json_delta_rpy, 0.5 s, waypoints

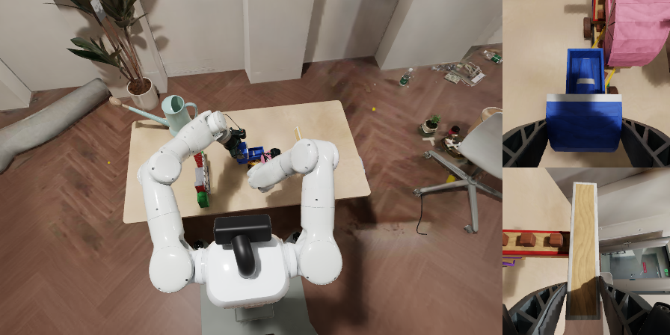R 473 -261 223, 57 -74 -35, 5 -39 92, 31. L 542 3 178, 4 -42 -91, -100 -9 0, 61. Camera -138 -21 1304, 46 -1 -89, -6 -100 -2

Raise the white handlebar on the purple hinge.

{"right": {"position": {"x": 0.6, "y": 0.3, "z": 0.7}, "rotation": {"roll": 0.0, "pitch": -0.2, "yaw": 0.0}, "grip": 0.57}, "left": {"position": {"x": -1.0, "y": -1.1, "z": -0.2}, "rotation": {"roll": 0.1, "pitch": 0.1, "yaw": 0.4}, "grip": 0.92}}
